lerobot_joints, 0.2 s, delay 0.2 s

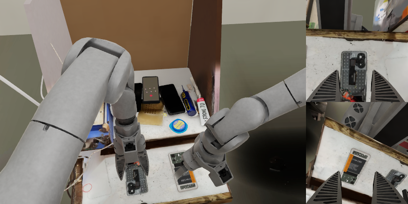R joints 33 -40 -142 -136 -43 11 43, 388 -73 96, 27 16 -95, -51 86 0, 83. L joints -27 -22 -170 -72 -33 -55 -5, 415 112 36, -23 -2 -97, -12 99 0, 81. Camera -64 49 906, 69 -2 -73, -5 -100 -2
{"right_j1.pos": 33.0, "right_j2.pos": -39.6, "right_j3.pos": -142.3, "right_j4.pos": -135.6, "right_j5.pos": -43.0, "right_j6.pos": 10.9, "right_j7.pos": 43.2, "right_grip.pos": 69, "left_j1.pos": -27.3, "left_j2.pos": -22.4, "left_j3.pos": -169.9, "left_j4.pos": -72.4, "left_j5.pos": -33.4, "left_j6.pos": -54.9, "left_j7.pos": -4.7, "left_grip.pos": 67}

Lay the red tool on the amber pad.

{"right_j1.pos": 33.0, "right_j2.pos": -39.6, "right_j3.pos": -142.3, "right_j4.pos": -135.6, "right_j5.pos": -43.0, "right_j6.pos": 10.9, "right_j7.pos": 43.2, "right_grip.pos": 70, "left_j1.pos": -27.3, "left_j2.pos": -22.3, "left_j3.pos": -170.0, "left_j4.pos": -72.2, "left_j5.pos": -33.3, "left_j6.pos": -55.5, "left_j7.pos": -4.7, "left_grip.pos": 68}
